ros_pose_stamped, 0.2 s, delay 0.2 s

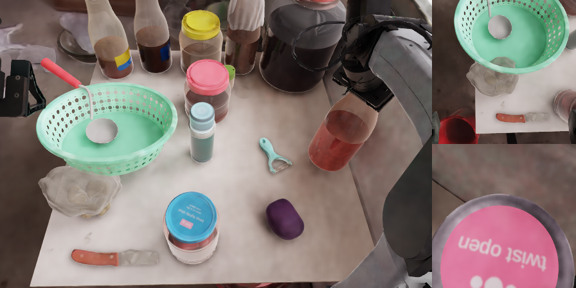R 421 -356 283, 35 -55 -76, -81 -58 5, 63. L 272 261 407, 46 -2 -89, 0 -100 1, 98. Camera -1 -13 718, 55 -4 -83, -2 -100 4
right_pose: {position: {x: 0.4206, y: -0.3556, z: 0.2833}, orientation: {x: 0.837, y: -0.422, z: 0.299, w: 0.178}}
right_gripper: {position: 0.0625}
left_pose: {position: {x: 0.2718, y: 0.2612, z: 0.4072}, orientation: {x: 0.971, y: 0.000, z: 0.239, w: 0.008}}
left_gripper: {position: 0.0982}

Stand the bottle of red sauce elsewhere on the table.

right_pose: {position: {x: 0.4204, y: -0.3670, z: 0.3145}, orientation: {x: 0.806, y: -0.435, z: 0.347, w: 0.200}}
right_gripper: {position: 0.0213}
